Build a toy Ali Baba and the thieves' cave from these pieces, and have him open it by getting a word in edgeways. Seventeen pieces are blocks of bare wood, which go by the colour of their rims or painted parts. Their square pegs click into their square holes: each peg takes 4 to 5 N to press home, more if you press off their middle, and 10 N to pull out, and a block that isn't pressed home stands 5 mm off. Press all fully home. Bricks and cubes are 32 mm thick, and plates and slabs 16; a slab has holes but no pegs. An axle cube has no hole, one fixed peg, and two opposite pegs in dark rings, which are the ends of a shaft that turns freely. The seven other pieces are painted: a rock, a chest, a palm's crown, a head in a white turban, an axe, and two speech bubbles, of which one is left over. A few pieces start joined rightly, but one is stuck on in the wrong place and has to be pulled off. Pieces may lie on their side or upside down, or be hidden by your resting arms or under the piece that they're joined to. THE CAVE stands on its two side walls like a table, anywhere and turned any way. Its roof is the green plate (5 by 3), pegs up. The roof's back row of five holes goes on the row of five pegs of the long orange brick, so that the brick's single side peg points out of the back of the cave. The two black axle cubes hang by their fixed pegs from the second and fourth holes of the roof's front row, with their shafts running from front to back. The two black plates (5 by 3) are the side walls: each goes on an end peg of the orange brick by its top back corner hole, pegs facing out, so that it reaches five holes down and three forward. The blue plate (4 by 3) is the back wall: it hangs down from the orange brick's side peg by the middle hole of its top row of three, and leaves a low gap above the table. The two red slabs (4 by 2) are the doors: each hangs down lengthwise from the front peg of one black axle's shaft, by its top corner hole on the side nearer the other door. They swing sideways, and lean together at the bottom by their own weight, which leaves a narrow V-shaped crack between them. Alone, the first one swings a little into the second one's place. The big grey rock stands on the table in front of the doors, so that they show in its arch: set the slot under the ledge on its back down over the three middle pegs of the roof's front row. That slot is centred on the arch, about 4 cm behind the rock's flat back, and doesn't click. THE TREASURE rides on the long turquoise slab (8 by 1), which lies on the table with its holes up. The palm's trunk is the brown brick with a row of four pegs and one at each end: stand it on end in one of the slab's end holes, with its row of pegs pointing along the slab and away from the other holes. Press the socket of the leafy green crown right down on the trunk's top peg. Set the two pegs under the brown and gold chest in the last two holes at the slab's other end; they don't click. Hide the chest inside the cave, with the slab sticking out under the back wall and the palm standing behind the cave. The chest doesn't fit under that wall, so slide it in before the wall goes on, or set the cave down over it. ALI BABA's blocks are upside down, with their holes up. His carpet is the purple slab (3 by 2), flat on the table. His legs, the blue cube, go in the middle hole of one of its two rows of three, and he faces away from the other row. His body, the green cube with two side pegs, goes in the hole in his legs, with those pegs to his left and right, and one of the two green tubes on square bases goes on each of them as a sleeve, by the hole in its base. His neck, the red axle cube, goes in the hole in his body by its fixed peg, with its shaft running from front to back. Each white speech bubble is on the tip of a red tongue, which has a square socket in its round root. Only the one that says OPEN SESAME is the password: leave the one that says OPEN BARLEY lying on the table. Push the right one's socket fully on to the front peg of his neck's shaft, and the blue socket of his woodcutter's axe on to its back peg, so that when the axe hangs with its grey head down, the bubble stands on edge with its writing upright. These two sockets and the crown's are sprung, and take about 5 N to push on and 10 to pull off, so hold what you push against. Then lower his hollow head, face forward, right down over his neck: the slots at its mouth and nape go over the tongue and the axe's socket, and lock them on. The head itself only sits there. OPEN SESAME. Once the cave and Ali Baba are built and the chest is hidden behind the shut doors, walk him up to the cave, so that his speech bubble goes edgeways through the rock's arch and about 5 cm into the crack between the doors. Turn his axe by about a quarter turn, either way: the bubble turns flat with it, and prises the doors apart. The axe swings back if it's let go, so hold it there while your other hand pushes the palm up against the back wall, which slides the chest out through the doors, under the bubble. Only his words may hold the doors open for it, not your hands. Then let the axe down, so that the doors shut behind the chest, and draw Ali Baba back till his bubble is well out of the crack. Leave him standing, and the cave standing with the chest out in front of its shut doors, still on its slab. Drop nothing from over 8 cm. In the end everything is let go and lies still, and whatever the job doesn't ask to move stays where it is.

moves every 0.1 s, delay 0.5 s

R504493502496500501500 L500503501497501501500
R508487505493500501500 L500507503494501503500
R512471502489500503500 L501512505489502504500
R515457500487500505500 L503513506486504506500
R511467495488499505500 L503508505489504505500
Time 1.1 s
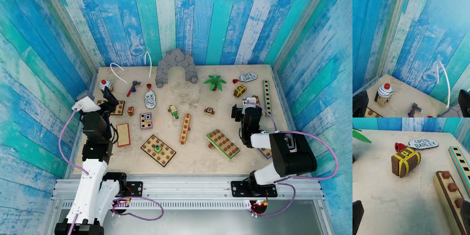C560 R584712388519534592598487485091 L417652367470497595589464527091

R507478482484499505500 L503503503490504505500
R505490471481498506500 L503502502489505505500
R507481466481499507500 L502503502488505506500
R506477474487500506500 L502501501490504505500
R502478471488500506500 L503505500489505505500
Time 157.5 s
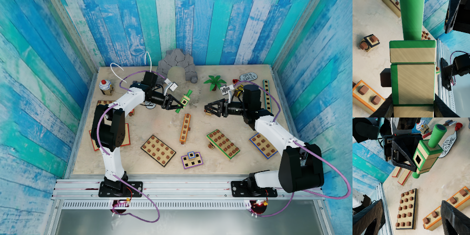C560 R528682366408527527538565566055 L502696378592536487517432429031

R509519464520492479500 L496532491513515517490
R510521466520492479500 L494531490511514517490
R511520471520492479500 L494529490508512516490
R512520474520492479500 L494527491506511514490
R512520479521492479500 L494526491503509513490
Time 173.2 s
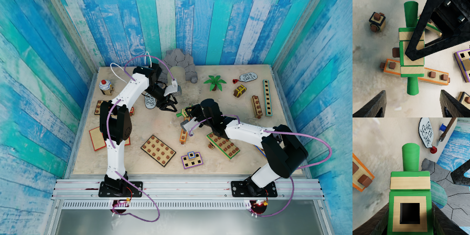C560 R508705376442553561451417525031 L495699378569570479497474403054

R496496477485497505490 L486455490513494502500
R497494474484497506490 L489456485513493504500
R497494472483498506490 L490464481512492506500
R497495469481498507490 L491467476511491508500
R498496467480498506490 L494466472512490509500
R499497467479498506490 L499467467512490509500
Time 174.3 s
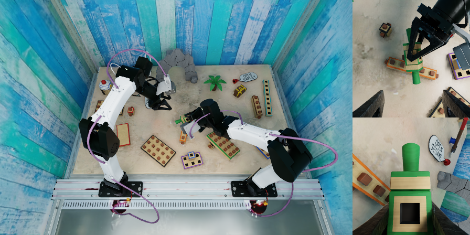C560 R507707367437563546458423548031 L489677368568574497506490401058

R501495472484498504490 L500483478511489504500
R501496471483499504490 L498485479511487502500
R502497469481499504490 L497490479511484502500
R503497466479499503490 L498493471511484502500
R502496470483499503490 L498489482511485500500
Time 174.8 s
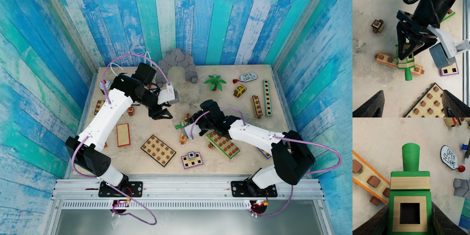C560 R507708359435568533463433564031 L490671351560580505512496401058

R502496470483499503490 L497491486512482497500
R503497468481499503490 L497497485511479496500
R504498465479500502490 L499502475511479495500
R504498469482499502490 L500494487511481493500
R505498468481499502490 L502497494511477490500
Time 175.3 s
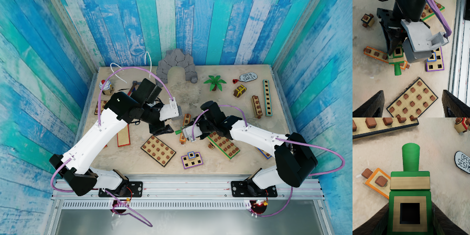C560 R507708353433571523466443575031 L490668336556582511517502402058

R506498467480500502490 L506504495511474488500
R507499464478500501490 L509512487511473487500
R507499463478501501490 L512511489512473483500
R507501462477500500490 L516509497512471479500
R508501462477500500490 L519509499512471477500
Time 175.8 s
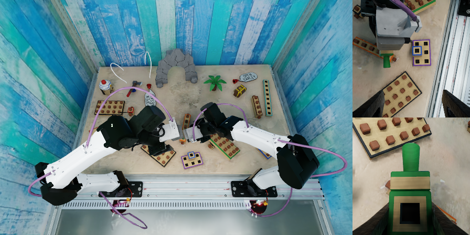C560 R507709346432572513469455584031 L489671321552583520526507404058

R508502468481500500490 L518499506511474478500
R508502469482500500490 L519499504511477477500
R509502469483499499490 L520503502511478476500
R510504467482499499490 L521514494512480478500
R510504469484499499490 L518506498510482479500
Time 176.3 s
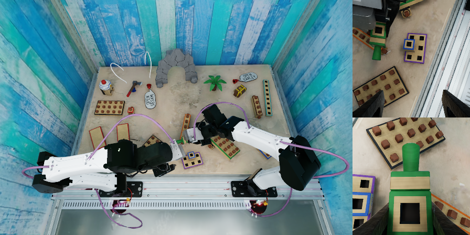C560 R508709339431573501472473592031 L491686307548580535541514410058

R510505470485499499490 L517506500510483477500
R510505470485499498490 L515508498511484476500
R510506470484499498490 L514515491513486476500
R510505472486498498490 L513506495511487478500
R509509475488498499490 L510507498512488477500
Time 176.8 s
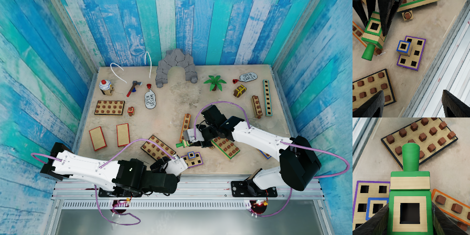C560 R508709335431572494475485596031 L495696301550573548552519417058

R509513477490497499490 L508507498513489474500
R509515479491497499490 L505512496514491477500
R506510482493497500490 L502512497514493477500
R504506484494497501490 L503504500513493476500
R504505485494498501490 L501501501512494477500
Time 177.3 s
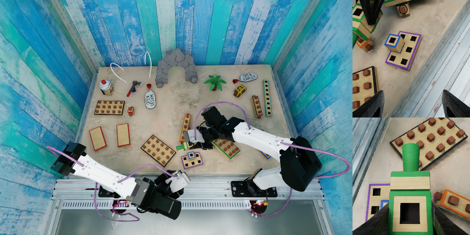C560 R509710332431572490477492597031 L498707296551564557558523422058

R505505485493498500490 L502494502509495478500
R505505484493497500490 L501492503509496479500
R505504484493497500490 L500491504509496480500
R505504484493497500490 L499493504509497483500
R505504484493497500490 L498492505508497483500
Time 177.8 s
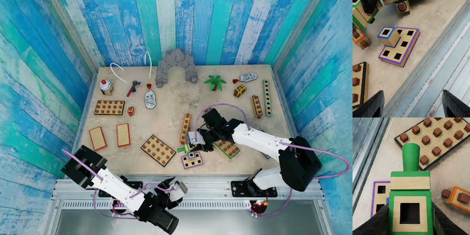C560 R510712330432572488477494597031 L497720292555550567562530427058

R505504484493497500490 L499488505507498484500
R505504485494497500490 L499488504507498484500
R505505486494498499490 L499489504508498485500
R505504489495498499490 L498491504509499486500
R504503490496499499490 L498490505508499486500
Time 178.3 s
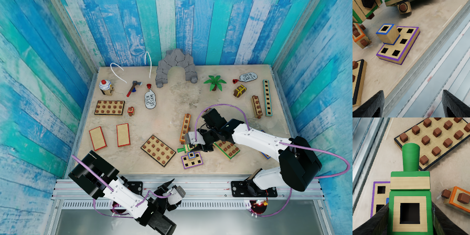C560 R510712330432572488477494597031 L496723292557544570564530429058

R505503491496499499490 L499487505507499486500
R505503491497499499490 L500484504506498486500
R504502492497499499490 L500483504505498486500
R504502492497499499490 L500483504505498487500
R504502492497499499490 L500483504506499487500
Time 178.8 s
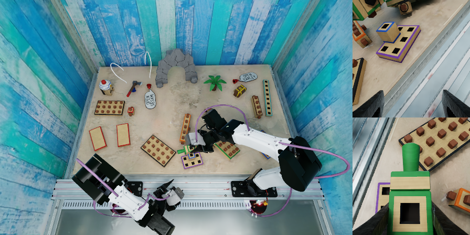C560 R510713329431571485476496597031 L495726292558540571564532430058

R504502492497499499490 L500483504506499487500
R504502492497499499490 L500483504506499488500
R504502492497499499490 L500483504506499488500
R504502492497499499490 L500484504506499488500
R504501493 L500484504506499488500
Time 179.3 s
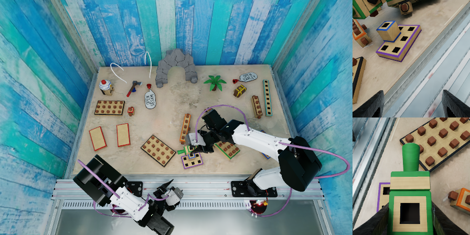C560 R510713328431571485475497597031 L495726292558539571565530430058

R503500495 L500483504506499488500
R502499497 L500484504506499488500
R501499498 L500484504506499488500
R501498499 L500484504506499488500
R501498499 L500484504506499488500
R501498499 L500484504506499488500
R501498499 L500484504506499488500
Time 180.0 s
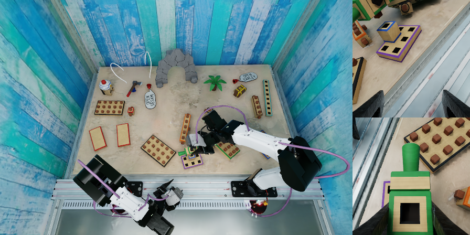C560 R511714327432571482475500597031 L495726292559538571565530430058

L499484504506499488500
L499484504506499489500
L499484504506499489500
L500484504506499488500
L500484504506499488500
L500484504506499488500
L499484504506499488500
L499484504506499488500
L500484504505498489500
L500485505505498490500
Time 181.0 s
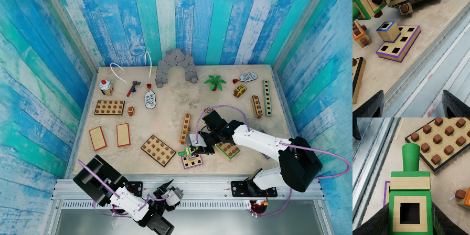C560 R511713326432571482475500597031 L495726292559538571565530430058

L501485504505498490500
L501485504505499490500
R499503499 L501485504505499490500
R499506498 L501485504505499491500
R498506498500500499490 L500485504505499491500
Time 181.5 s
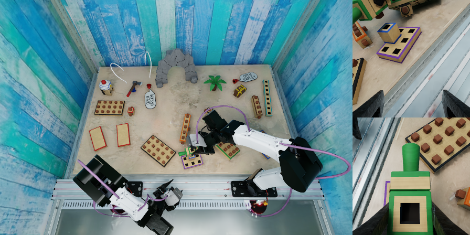C560 R511713326432571482475500597031 L495726292560537571566529430058

R497505500 L500485504506499491500
R496505503 L500485504505499491500
R496506505 L500485504506499491500
R496506505 L500485504506499491500
R496505506 L500485504505499491500
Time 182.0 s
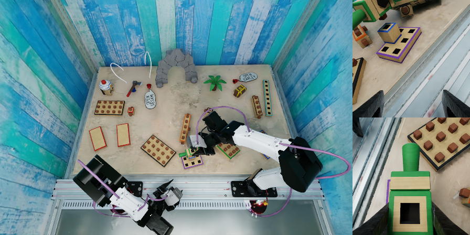C560 R512715325433572481474502597031 L495726292560537571566529430058

R496504506 L500485504505499491500
R496504506 L500485504505499491500
R496503506 L500485504505499491500
R496503506 L500485504505499491500
R496503505 L500485504505499491500
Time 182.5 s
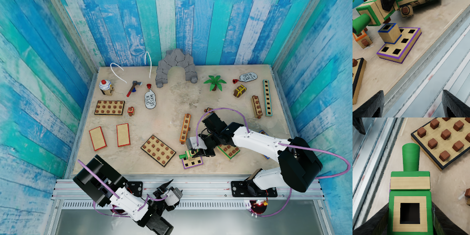C560 R512716324433572480474502596031 L495726292560536571566529430058

R496503505 L501486503505499492500
R496504505 L502487502504499493500
R496503506 L502490502502499494500
R497504506 L501491502502499495500
R497504505 L501492502501499496500
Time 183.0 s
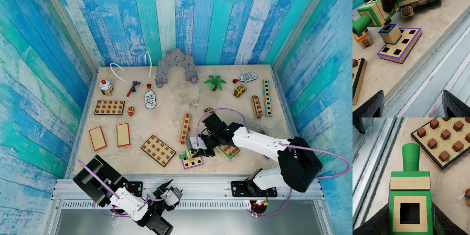C560 R512716324433571481474501596031 L495725292560535572566529431058

R497504505 L500493502502499497500
R497504505 L500493501502499497500
R497503506 L500494501501499497500
R496503506 L501494501501499497500
R497503505 L501494501502499497500
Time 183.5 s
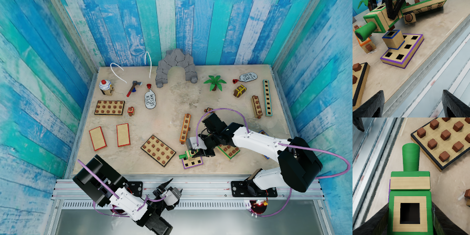C560 R511716324433571481473501596031 L495724293561531573567528432058

R497504505 L501494501502499497500
R498504504 L501494501502499497500
R498504504 L501494501502499497500
R498504504 L501494501
R498504504 L500495501
R498504504 L500497500
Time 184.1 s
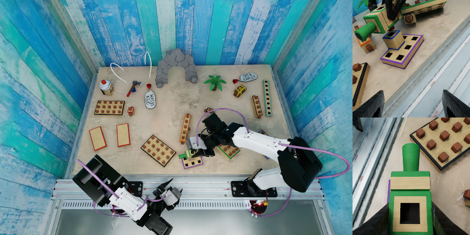C560 R511716324432571481473500596031 L495724293561531573568527432058

R498504504 L500497500
R498504504 L500498500
R498503504
R499502503
R499501503
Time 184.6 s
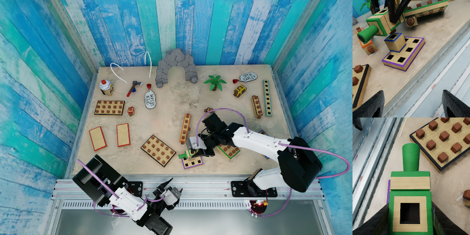C560 R511716325432571481473500596031 L495723293561529573569526432058

R500500502
R500501502
R500501502
R500501502
R500501502
